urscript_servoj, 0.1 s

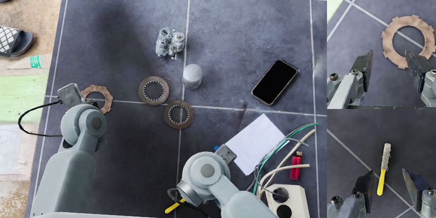R joints -67 68 -14 105 102 -3 85, 220 -85 93, -1 0 -100, -66 -75 1, 38. L joints 68 -86 -22 -89 -49 38 -53, 435 251 85, 40 24 -88, 53 -85 1, 41. Camera 105 -7 1187, 30 2 -96, 6 -100 0
servoj([-1.1709, 1.1932, -0.2401, 1.8281, 1.7733, -0.0491, 1.4849]) # right
rq_move(159) # right
servoj([1.1789, -1.5014, -0.3850, -1.5595, -0.8529, 0.6577, -0.9332]) # left
rq_move(152) # left

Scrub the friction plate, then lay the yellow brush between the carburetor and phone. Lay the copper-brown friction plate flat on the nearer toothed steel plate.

servoj([-1.1931, 1.2434, -0.2658, 1.7934, 1.7216, 0.0377, 1.4659]) # right
rq_move(172) # right
servoj([1.1295, -1.5203, -0.4038, -1.4877, -0.8638, 0.6485, -0.9515]) # left
rq_move(155) # left
